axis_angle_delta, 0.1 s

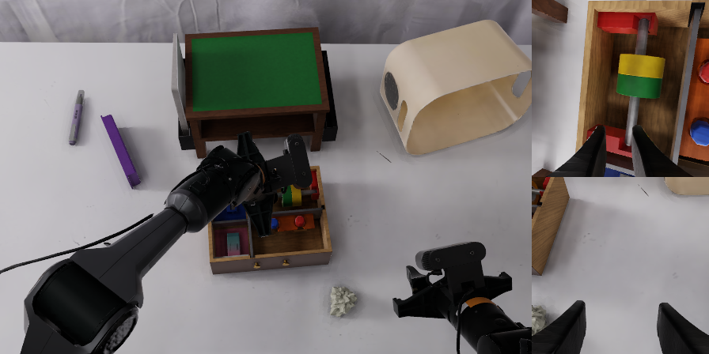R 259 -230 138, 68 18 -71, 25 -97 -1, 50. L 414 16 93, 36 -20 -91, -92 -22 -32, 17. Camera -9 8 972, 45 1 -89, 2 -100 0

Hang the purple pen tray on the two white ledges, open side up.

right position: 0.0 0.0 0.0; gripper: 5.0
left position: 0.7 3.1 1.5; rotation: -0.19 -0.04 0.98 12.8; gripper: 1.8
